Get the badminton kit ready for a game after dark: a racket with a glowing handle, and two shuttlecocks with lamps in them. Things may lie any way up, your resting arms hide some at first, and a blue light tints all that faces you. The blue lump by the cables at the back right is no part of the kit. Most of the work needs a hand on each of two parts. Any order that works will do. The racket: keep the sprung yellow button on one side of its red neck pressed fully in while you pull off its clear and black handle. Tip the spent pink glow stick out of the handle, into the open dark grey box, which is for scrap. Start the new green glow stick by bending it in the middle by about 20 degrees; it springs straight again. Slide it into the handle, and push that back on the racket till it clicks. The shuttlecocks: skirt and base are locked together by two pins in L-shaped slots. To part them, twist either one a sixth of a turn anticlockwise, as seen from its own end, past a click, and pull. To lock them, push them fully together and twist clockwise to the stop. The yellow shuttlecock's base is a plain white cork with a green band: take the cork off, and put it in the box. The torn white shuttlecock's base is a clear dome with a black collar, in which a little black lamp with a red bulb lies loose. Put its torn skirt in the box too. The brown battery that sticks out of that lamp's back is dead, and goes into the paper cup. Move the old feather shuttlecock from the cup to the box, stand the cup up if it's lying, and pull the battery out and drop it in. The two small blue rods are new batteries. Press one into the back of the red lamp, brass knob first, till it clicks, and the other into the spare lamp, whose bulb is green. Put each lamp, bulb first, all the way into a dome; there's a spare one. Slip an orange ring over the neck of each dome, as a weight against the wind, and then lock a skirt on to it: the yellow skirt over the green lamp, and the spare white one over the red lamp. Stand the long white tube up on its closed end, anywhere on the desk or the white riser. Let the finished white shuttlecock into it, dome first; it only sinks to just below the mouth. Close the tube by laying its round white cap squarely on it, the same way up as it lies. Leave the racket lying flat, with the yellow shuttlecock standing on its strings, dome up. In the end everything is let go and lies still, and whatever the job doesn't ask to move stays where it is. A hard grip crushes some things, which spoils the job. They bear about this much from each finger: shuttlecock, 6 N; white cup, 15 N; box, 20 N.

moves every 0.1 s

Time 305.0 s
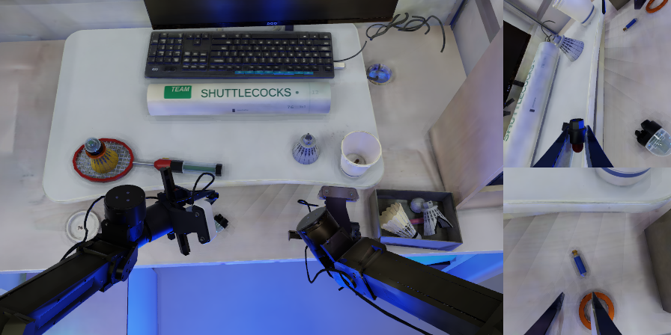C564 R536721323507579561599500489024 L478703331575537555516571431015

R503521516
R501517512
R501512509
R501510507
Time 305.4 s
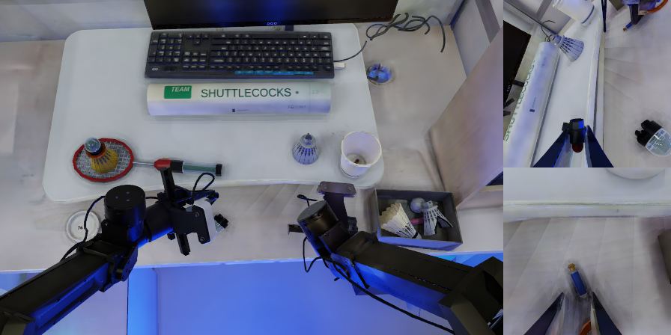C564 R537727327507579561599500488024 L478703331575537555516571431015

R501506503
R501504501
R501503500
R501503500
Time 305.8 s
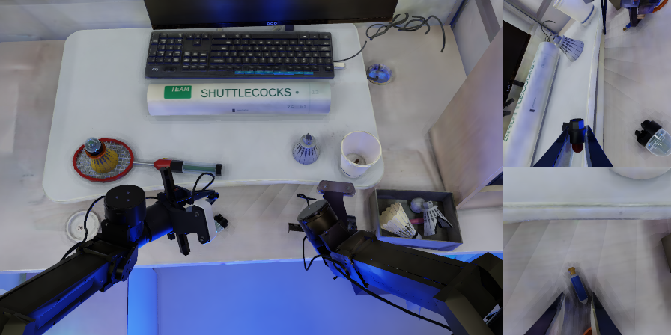C564 R537727328507579561599500488024 L478703331575537555516571431015

R501503499
R501503499
R501502500
hold
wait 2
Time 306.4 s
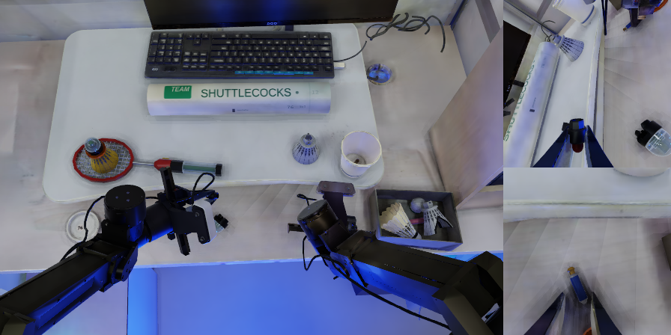C564 R537728328507579561599500488024 L478703331575537555516571431015

R501501500500500500477
R501501500500500500477
R500501499500500500490
R501501499500500499493
